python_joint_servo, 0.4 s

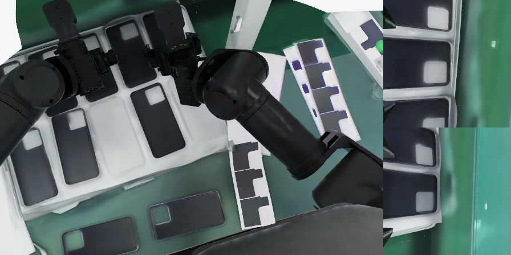R joints -21 -1 32 -84 -43 46 -44, 569 -7 95, 73 6 -69, 6 -100 -2, 89. L joints -59 37 -81 -77 119 28 56, 563 182 87, 42 6 -90, 13 -99 0, 90. Camera 183 42 865, 22 -6 -97, -27 -96 0
right.servo_j([-0.374, -0.019, 0.566, -1.466, -0.746, 0.811, -0.769])
right.gripper.move(0.089)
left.servo_j([-1.038, 0.644, -1.422, -1.348, 2.076, 0.485, 0.977])
left.gripper.move(0.090)

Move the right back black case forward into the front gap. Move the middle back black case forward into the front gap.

right.servo_j([-0.472, -0.012, 0.640, -1.228, -0.739, 0.664, -0.685])
right.gripper.move(0.087)
left.servo_j([-1.035, 0.558, -1.459, -1.169, 2.021, 0.491, 0.869])
left.gripper.move(0.088)
